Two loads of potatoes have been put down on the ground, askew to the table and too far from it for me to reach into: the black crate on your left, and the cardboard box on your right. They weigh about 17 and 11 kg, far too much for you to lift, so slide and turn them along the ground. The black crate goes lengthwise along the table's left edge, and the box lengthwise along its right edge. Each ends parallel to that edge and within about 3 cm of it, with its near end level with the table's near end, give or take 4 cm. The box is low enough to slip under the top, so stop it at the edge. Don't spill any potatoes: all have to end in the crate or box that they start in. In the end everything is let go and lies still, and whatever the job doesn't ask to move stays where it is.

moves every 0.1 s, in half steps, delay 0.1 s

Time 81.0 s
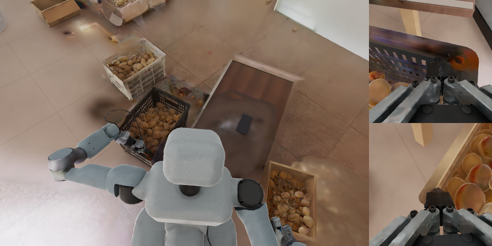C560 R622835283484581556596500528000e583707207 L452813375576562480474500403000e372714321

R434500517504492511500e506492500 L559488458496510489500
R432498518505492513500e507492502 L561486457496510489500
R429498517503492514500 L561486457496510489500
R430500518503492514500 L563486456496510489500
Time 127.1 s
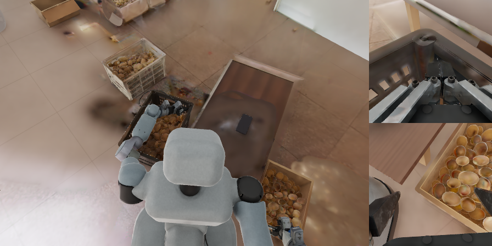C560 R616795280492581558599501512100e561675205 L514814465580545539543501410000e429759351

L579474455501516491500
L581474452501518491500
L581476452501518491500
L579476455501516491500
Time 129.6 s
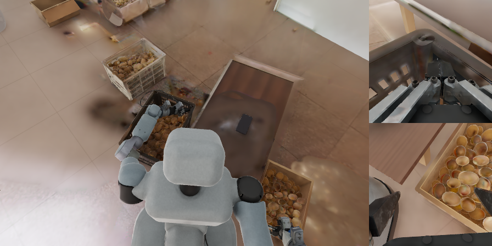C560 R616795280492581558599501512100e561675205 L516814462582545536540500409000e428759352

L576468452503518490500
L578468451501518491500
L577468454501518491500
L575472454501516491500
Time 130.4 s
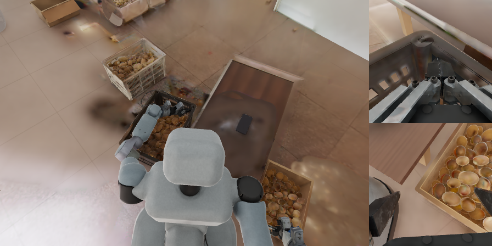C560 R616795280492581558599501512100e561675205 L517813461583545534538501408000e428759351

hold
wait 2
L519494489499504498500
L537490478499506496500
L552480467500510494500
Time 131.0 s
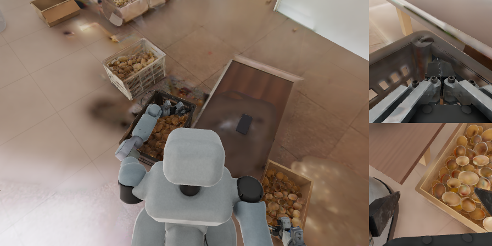C560 R616795280492581558599501512100e561675205 L517813461583545534538500407000e428759352

L567472457501514491500
L569472456501516491500
L572470453501516491500
L572472453501516491500
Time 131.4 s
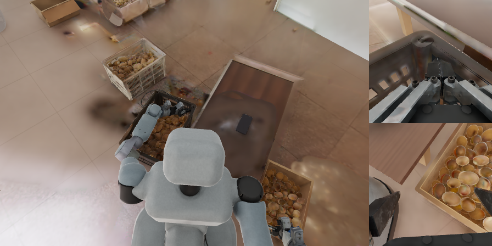C560 R616795280492581558599501512100e561675205 L517813460582545534538500408000e428759351

L572472453501516491500
L571474454501516491500
L500500500500500500500
L500500500500500500500
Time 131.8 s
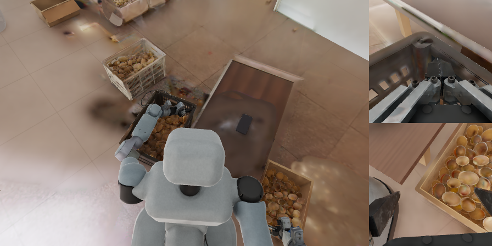C560 R616795280492581558599501512100e561675205 L518813460583545533537500407000e428759351

L501498502
hold
hold
hold
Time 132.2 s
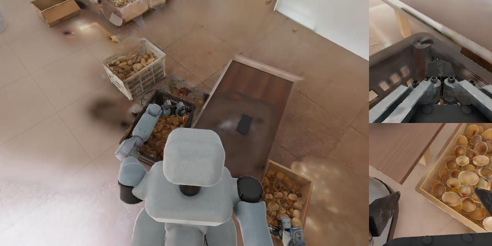C560 R616795280492581558599501512100e561675205 L518812460583545532536500407000e429759352

hold
L501508504
L500520511501496502500
L519514493498500501500
L539504473497506499500
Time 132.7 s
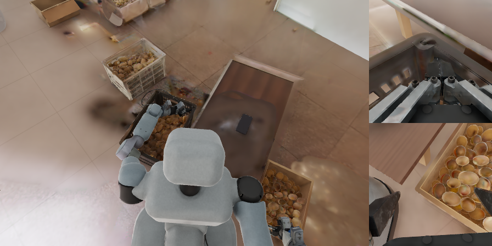C560 R616795280492581558599501512100e561675205 L519813461583544534537501407000e430759353

L552492460499510496500
L565484451500514494500
L567484449499516492500
L569484448499518492500
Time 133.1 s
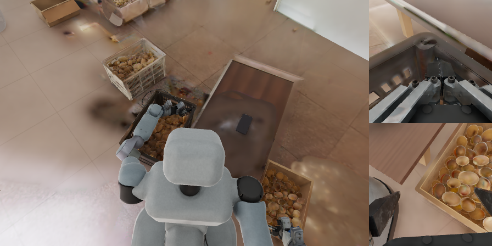C560 R616795280492581558599501512100e561675205 L519813461582545534538501408000e430759352

L569484448499516492500
L569484448499516492500
L500500500500500500500
L500500500500500500500
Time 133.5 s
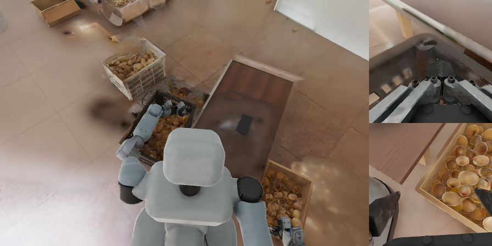C560 R616795280492581558599501512100e561675205 L519813461583544534537501407000e430759352

L501498502
hold
hold
hold
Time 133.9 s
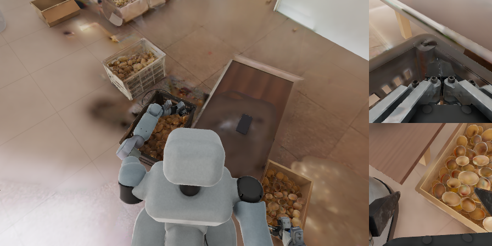C560 R616795280492581558599501512100e561675205 L519813461583544533536501407000e430759353

hold
L519496487499502498500
L536492475497506499500
L549484466499510496500
L563476456500514494500
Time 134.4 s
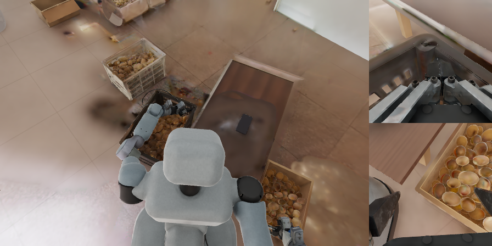C560 R616795280492581558599501512100e561675205 L519813461583545534537500407000e430759353

L565476456501516491500
L568476453501516491500
L568476453501516491500
L568476453499516492500
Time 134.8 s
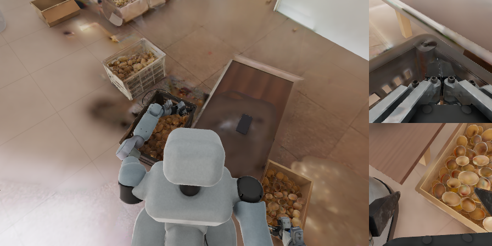C560 R616795280492581558599501512100e561675205 L520812461583545533537501407000e430759353

L500500500500500500500
L500500500500500500500
L501498502
hold
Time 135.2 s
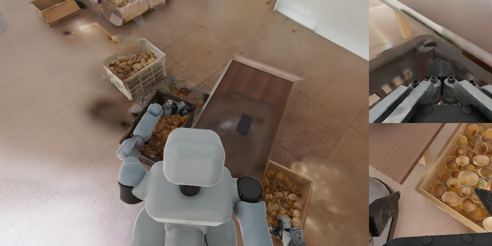C560 R616795280492581558599501512100e561675205 L520812461583545533536501407000e430759353

hold
hold
hold
L495510498
L490522497498498501500
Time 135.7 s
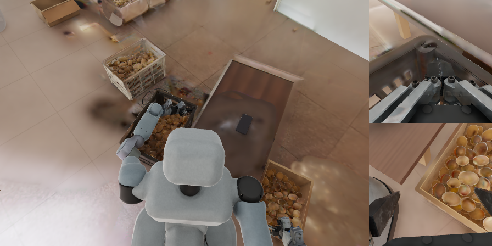C560 R616795280492581558599501512100e561675205 L520812461584544532536501407000e430758353

L512516485498500501500
L532508472497504499500
L545496461499510496500
L557490452500514494500
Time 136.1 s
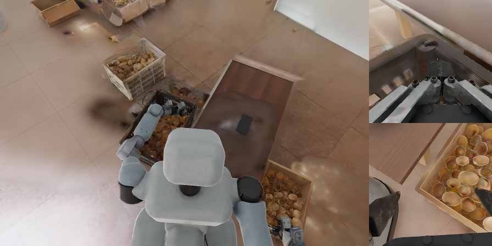C560 R616795280492581558599501512100e561675205 L520813461583544534537501407000e430759353

L558488450498516494500
L562488448498516494500
L562488448498516494500
L562488448498516494500
L562490448498516494500
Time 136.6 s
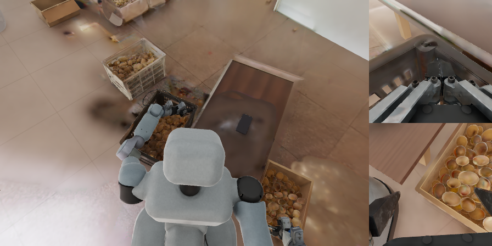C560 R616795280492581558599501512100e561675205 L521813460583544533536501407000e430759352

L560490449498516494500
L560492449498516494500
L560492449498516494500
L545496461498512494500
L532500470499508496500
L524504477499506496500e498498501
L517506481497504499500e496498501
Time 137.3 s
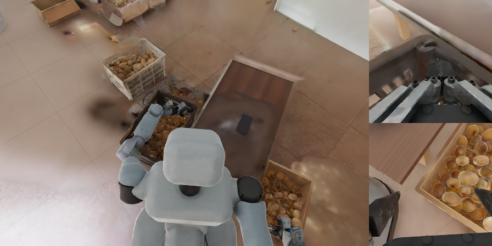C560 R616795280492581558599501512100e561675205 L521812460584544533536501407000e430759352

L513508483
L508508487498504501500
L505510490
L502510493498500501500
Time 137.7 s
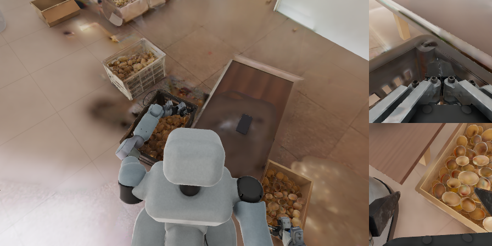C560 R616795280492581558599501512100e561675205 L521812460584543532536501407000e429758353

L496512495
L493514498497498503500
L491514499
L491512499
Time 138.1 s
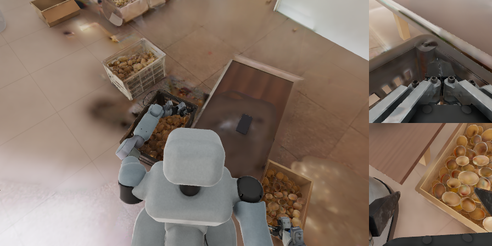C560 R616795280492581558599501512100e561675205 L521813460584544533536500407000e429758353

L493510498
L493510498
L493510498
L493508498
L493508498
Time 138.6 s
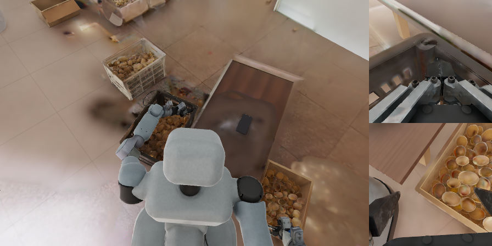C560 R616795280492581558599501512100e561675205 L521813460584544532536500407000e429758353

L494506500
L496504499
L496502501
hold
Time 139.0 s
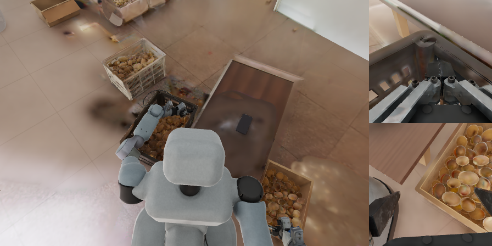C560 R616795280492581558599501512100e561675205 L521814459583545532536500407000e429758353

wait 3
L484482502
L469466502
L466430499
L474402492
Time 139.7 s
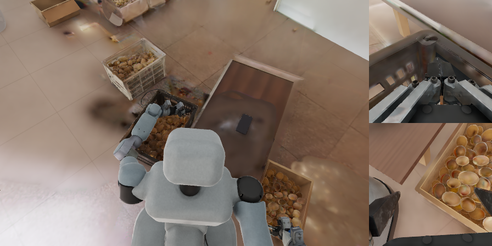C560 R616795280492581558599501512100e561675205 L517811459583546532536499407000e425758352

L476390479503502497540
L472394468504502499540
L459410455502500499540
L455414446504502499540
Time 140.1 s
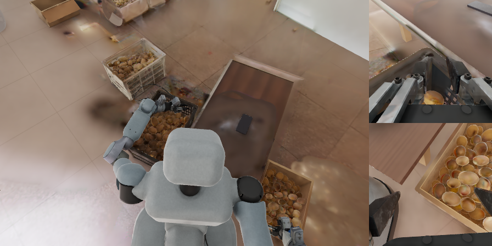C560 R616795280492581558599501512100e561675205 L510792454583546532536499407032e414755347

L450422442502502499540
L450422442502500499540
L457430450502500499535
L463442456502502499522
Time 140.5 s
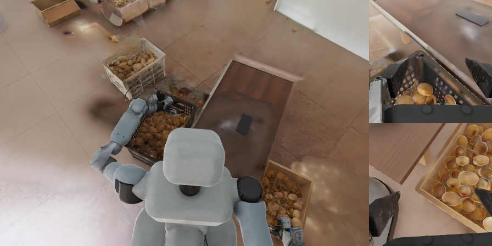C560 R616795280492581558599501512100e561675205 L499777443583545532536499407085e401752338

L481466475502502499511
L493486492
L502496499
hold
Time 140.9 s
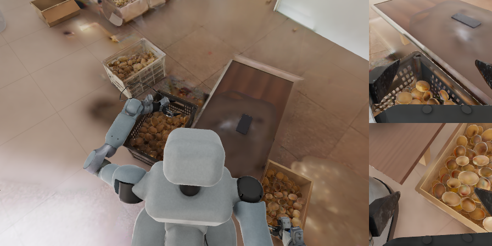C560 R616795280492581558599501512100e561675205 L496772438584545531535500406101e396750334

hold
hold
hold
hold
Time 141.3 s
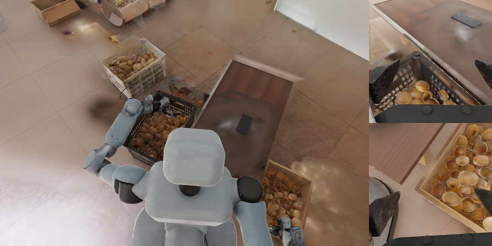C560 R616795280492581558599501512100e561675205 L496772438584545531535499406101e396750334

hold
hold
hold
hold
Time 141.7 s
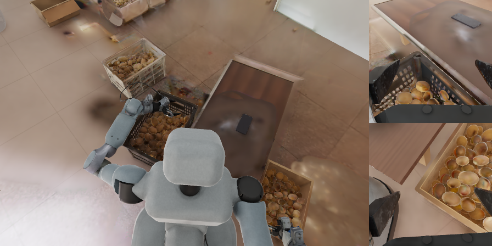C560 R616795280492581558599501512100e561675205 L496771438584545531535500406101e396750334

hold
hold
hold
hold
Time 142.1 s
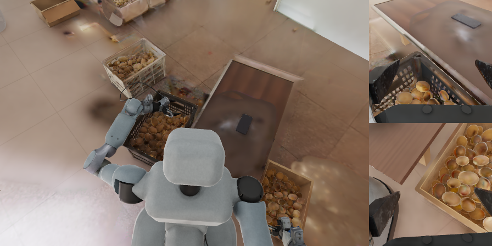C560 R616795280492581558599501512100e561675205 L496771438584545531535500406101e396750334

done
